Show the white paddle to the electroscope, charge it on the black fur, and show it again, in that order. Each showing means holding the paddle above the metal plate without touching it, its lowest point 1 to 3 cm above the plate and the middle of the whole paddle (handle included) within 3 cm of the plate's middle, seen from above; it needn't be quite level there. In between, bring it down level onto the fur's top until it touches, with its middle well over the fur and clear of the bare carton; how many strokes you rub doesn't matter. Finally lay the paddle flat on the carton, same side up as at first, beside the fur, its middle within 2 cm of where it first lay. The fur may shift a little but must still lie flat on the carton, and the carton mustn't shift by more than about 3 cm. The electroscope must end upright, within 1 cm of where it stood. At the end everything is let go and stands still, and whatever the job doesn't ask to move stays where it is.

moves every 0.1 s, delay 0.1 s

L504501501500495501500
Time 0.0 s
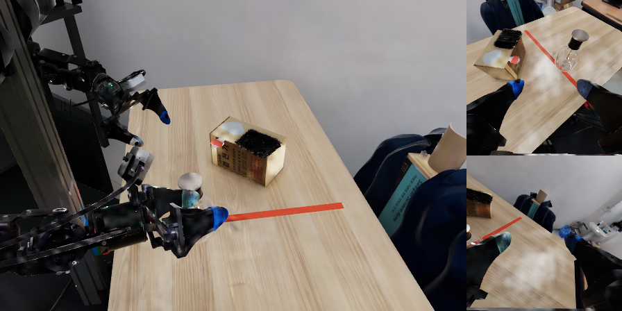C539 R494598342589514543544453423094e395584311 L459622420575552460454498411094e368578440

L508503503500491503500
L514503502499487504493
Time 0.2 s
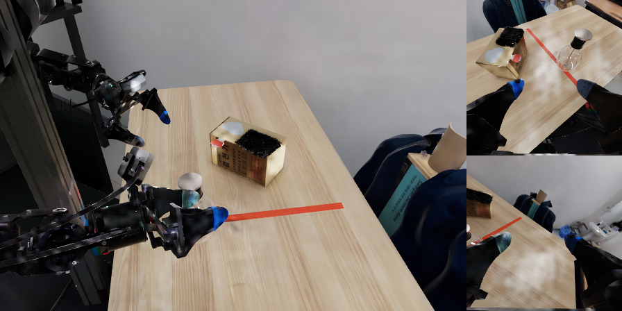C539 R494598342589514543544453423094e395584311 L459623421576554464458498409094e368579439

L518502503499483504493
L521500502498481504492
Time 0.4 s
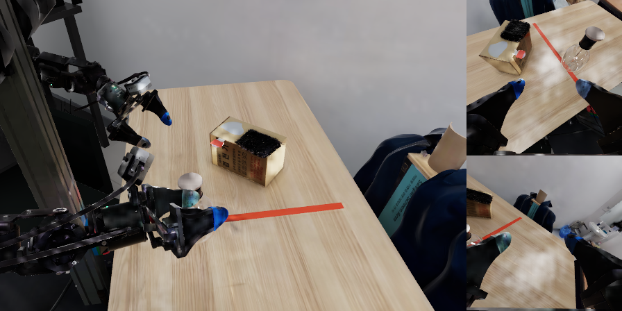C539 R494598342589514543544453423094e395584311 L461625422577558472468497405090e368582437

L522501502498481504495
L523500502498481504493
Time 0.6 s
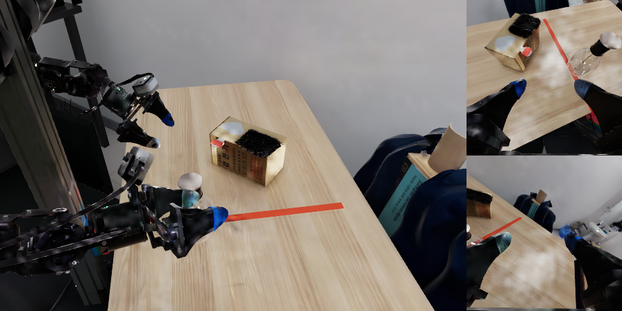C539 R494598342589514543544453423094e395584311 L465626423577561483482496402085e371586432

L523500502498481504495
L524499502499481503493
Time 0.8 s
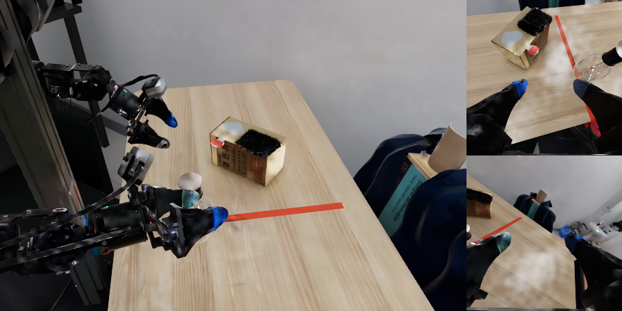C539 R494598342589514543544453423094e395584311 L468627425576565494496495400081e374590428

L524501502499480504495
L523502501498481504493
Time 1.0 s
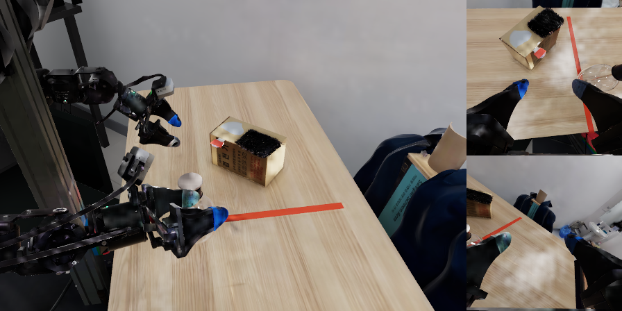C539 R494598342589514543544453423094e395584311 L472628426573568506511496401077e379594423

L524501501498481504495e536516492
L523502501498481504493e538513496
